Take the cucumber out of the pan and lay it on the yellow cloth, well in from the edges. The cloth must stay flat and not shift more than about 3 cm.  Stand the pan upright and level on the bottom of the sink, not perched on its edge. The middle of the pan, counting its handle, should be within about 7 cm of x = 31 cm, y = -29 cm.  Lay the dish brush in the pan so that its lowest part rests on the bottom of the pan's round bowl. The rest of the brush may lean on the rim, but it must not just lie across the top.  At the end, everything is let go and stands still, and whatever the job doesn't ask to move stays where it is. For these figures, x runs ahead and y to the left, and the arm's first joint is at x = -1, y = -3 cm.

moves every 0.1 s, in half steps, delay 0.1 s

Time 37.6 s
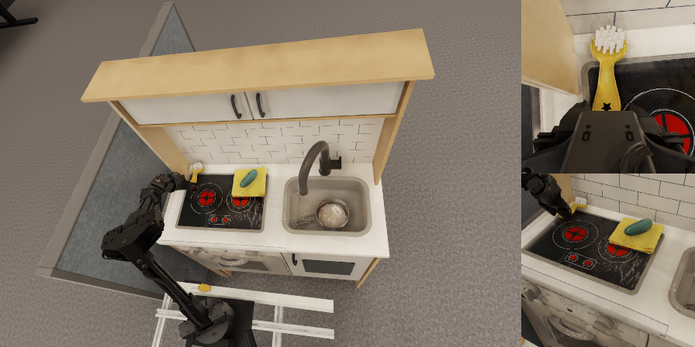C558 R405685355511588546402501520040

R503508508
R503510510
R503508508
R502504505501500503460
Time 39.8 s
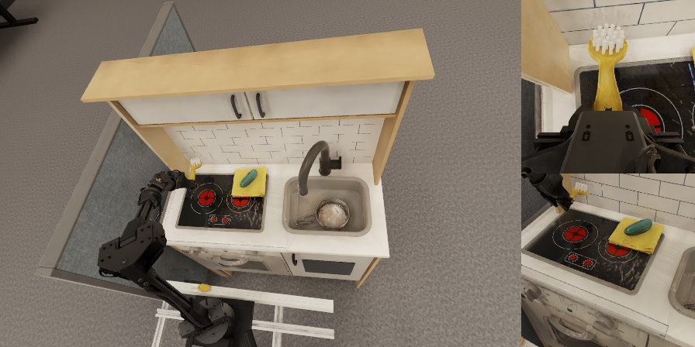C558 R410675352508587550402498519028

R504502489495502496490
R504502489495502496490
R500502494
hold
hold
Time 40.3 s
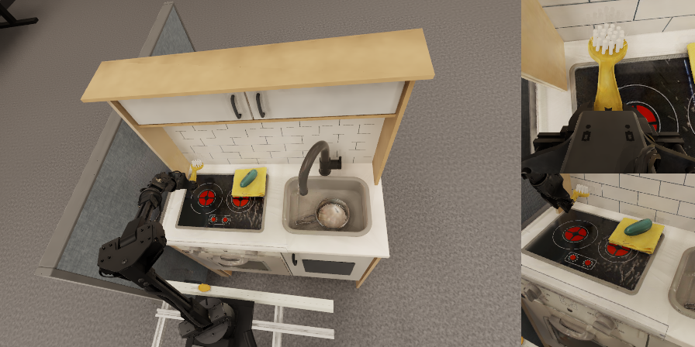C558 R411675351510587548402500520028

hold
hold
R523496492
R544490485
R559486482499500502490
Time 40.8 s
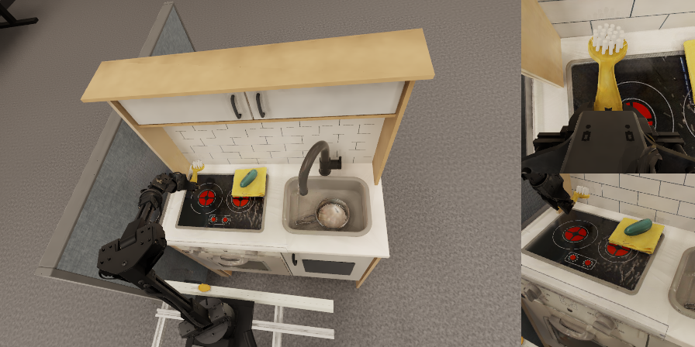C558 R413675349511588546402501520028

R565486482499500504490
R567486483499500504490
R569486484497500503490
R569488484497500503490
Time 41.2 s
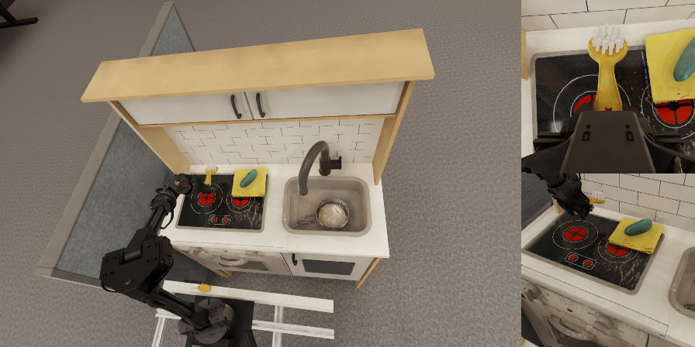C558 R426673345509590543402501518028

R569488484497502501490
R569492482496502500490
R570494480495500502490
R572496481495502502490
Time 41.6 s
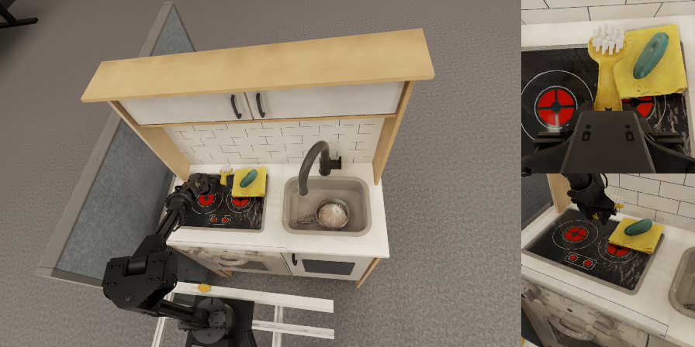C558 R439671341508591540401501516028

R573498477493502502490
R572500476493502502490
R572502476494502500490
R572506476493502502490
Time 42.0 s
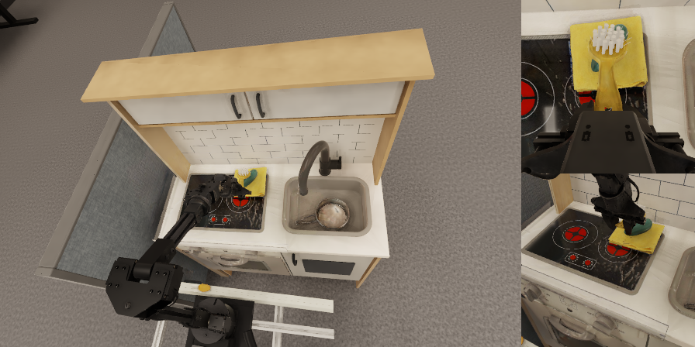C558 R454671336507593535401502514028

R572506476493502502490
R572510476493502502490
R569514478493502502490
R571518478491502501490
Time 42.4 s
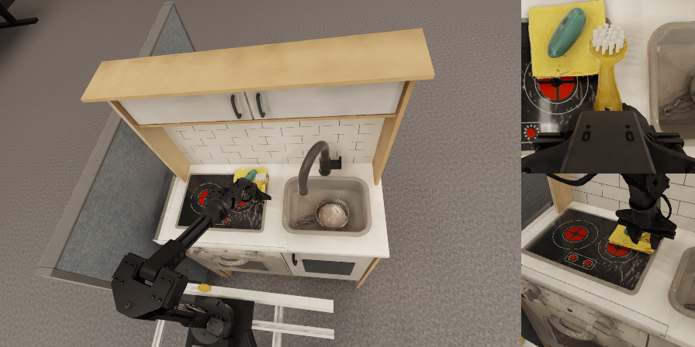C558 R466672331506595531401502513028

R570518480491500501490
R570516480493502502490
R569516478492502503490
R571518478492500503490
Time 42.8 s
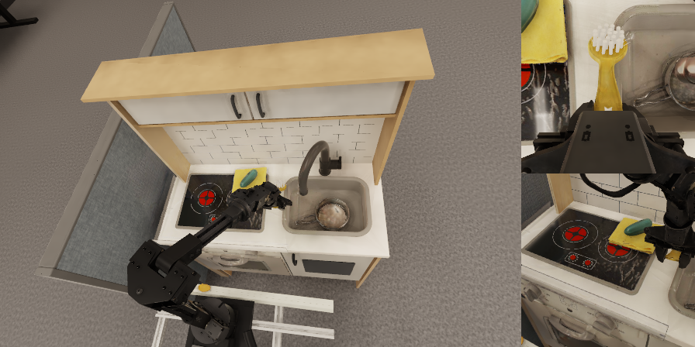C558 R479675327505597525401503511028

R570516480493502502490
R572516481493502502490
R569516482493500502490
R574518482491500501490
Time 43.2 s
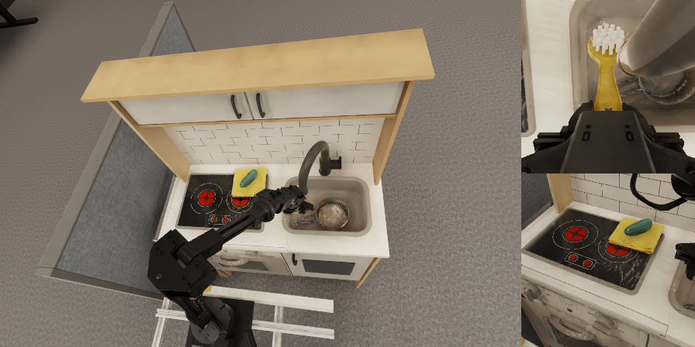C558 R492677323504598520401502510028

R571520483491498501490
R570524485493500502490
R569530484494500500490
R563540486494498500490
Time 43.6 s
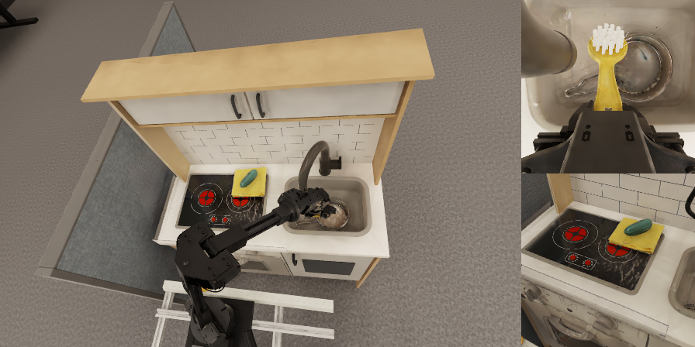C558 R507681321502599516400501510028

R550544487493498502490
R534534490
R517532494
R510534497
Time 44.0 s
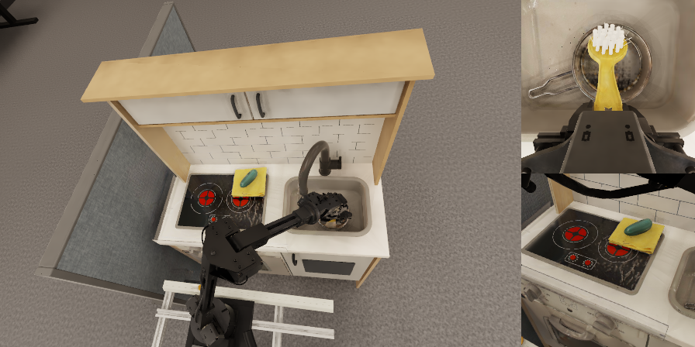C558 R513687319501599514400500510028

R507534498
R507528498
R507524498
R506516500
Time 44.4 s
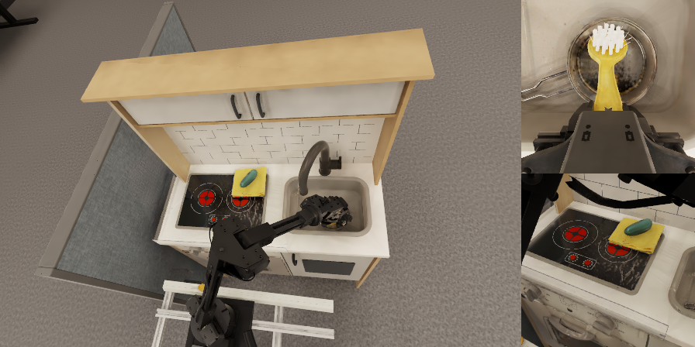C558 R513692319500599513400499509028

R506514500
R504518500
R504522500
R504520500
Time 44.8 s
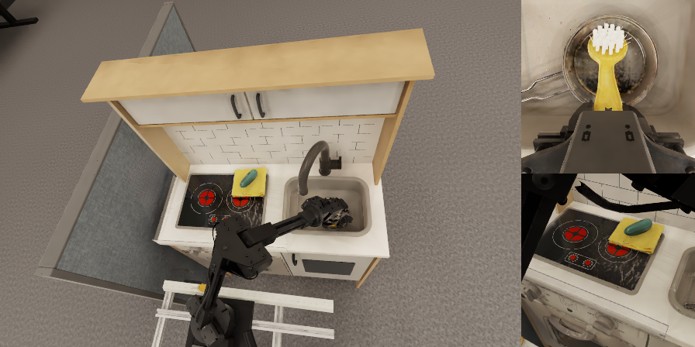C558 R514694319501599512400500509028

R504516500
R504510500
R506506500
R506504500
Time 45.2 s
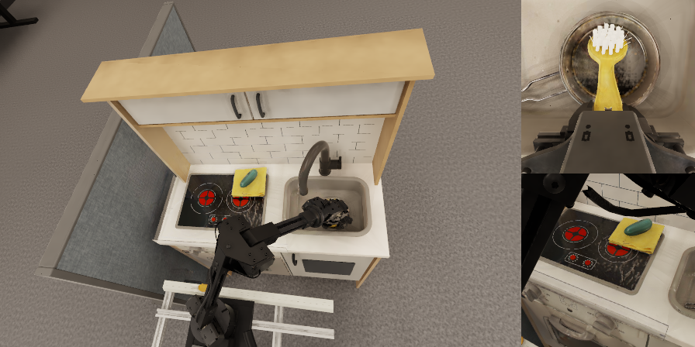C558 R514696319501599512400500509028

R504506500
R504506500
R504504500
hold
hold
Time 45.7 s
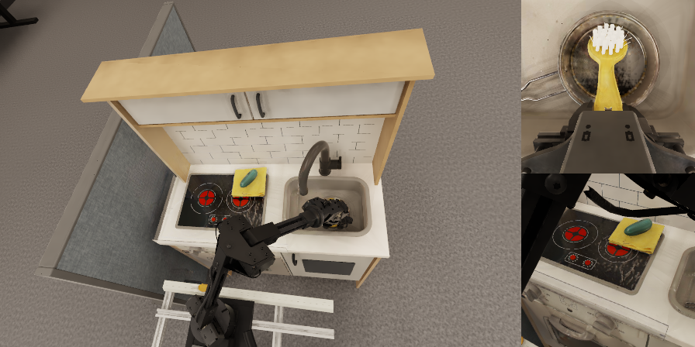C558 R514696319501599513400500508028

R500502500500502500514
R500502500500502500513
R500502500500500500510
hold
hold
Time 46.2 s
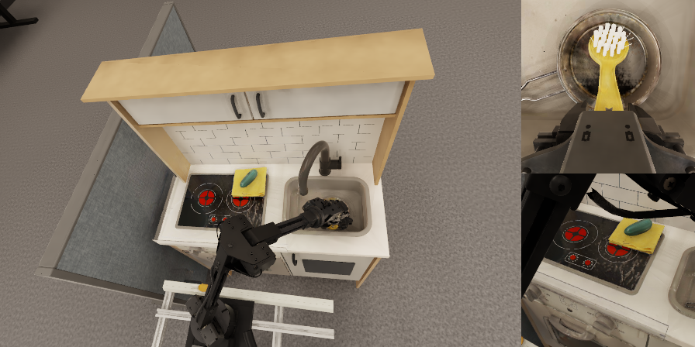C558 R514697319501599512400500508039

hold
R500476500
R500454500
R494440500498500499500
R486430497494500500500
R472438495491498501506
